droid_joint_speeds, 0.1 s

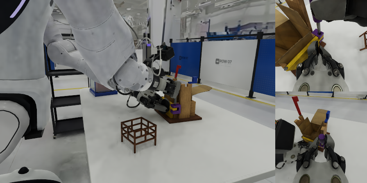R joints -19 -30 -24 -104 -1 27 -28, 492 -218 124, 89 30 -34, 30 -95 -4, 18. L joints 58 -98 -44 -49 84 -16 -4, 479 -183 41, 48 -80 -37, -86 -52 1, 0. Camera 161 -746 267, 33 91 -24, 94 -34 0

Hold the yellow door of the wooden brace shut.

[-0.07, -0.06, -0.01, 0.10, 0.01, -0.03, -0.08, 1.00, 0.00, 0.00, 0.00, 0.00, 0.00, 0.00, 0.00, 1.00]
